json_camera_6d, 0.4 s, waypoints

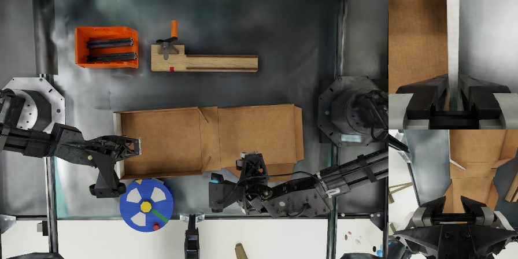R 130 123 775, -14 -12 98, -4 -99 -13, 45. L -219 45 835, -1 -4 100, -100 6 0, 8. Camera 864, 1 3 -100
{"right": {"position": [0.130, 0.123, 0.775], "rotation": [-0.989, 0.058, -0.135, -0.041, -0.991, -0.125], "gripper": 0.045}, "left": {"position": [-0.219, 0.045, 0.835], "rotation": [0.060, 0.997, 0.038, -0.998, 0.060, -0.005], "gripper": 0.008}}

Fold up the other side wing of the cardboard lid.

{"right": {"position": [0.179, 0.137, 0.784], "rotation": [-0.997, 0.061, -0.055, -0.050, -0.982, -0.182], "gripper": 0.046}, "left": {"position": [-0.221, 0.044, 0.836], "rotation": [0.060, 0.997, 0.039, -0.998, 0.060, -0.014], "gripper": 0.000}}
